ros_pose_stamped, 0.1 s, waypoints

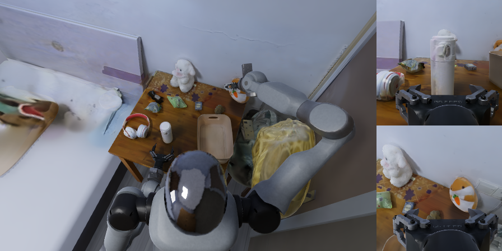R 674 -223 341, 59 8 -80, 14 -99 0, 102. L 436 174 81, 98 -14 -16, -14 -99 0, 102. Camera -113 9 1271, 50 2 -87, 2 -100 -1
right_pose: {position: {x: 0.6736, y: -0.2227, z: 0.3407}, orientation: {x: -0.946, y: -0.066, z: -0.316, w: 0.021}}
right_gripper: {position: 0.1018}
left_pose: {position: {x: 0.4362, y: 0.1741, z: 0.0808}, orientation: {x: 0.759, y: -0.053, z: 0.647, w: 0.048}}
left_gripper: {position: 0.1018}

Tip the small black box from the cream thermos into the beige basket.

left_pose: {position: {x: 0.4493, y: 0.1726, z: 0.0789}, orientation: {x: 0.764, y: -0.053, z: 0.642, w: 0.048}}
left_gripper: {position: 0.0959}
